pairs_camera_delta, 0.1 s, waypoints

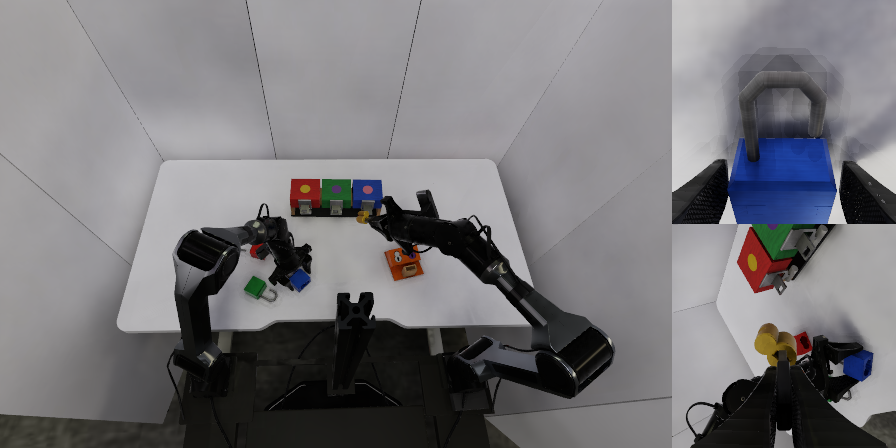R 93 -4 837, -60 -13 79, 39 81 43, 7. L -109 156 1042, 23 67 71, 68 -63 37, 63. Camera 1003, 2 -50 -86

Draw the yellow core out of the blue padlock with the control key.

R: position x=+0 y=+1 z=+1 rotation rx=-0.7 ry=-0.1 rz=-0.2 grip=-7 | L: position x=-2 y=-7 z=-7 rotation rx=+0.4 ry=-0.4 rz=-0.7 grip=+1
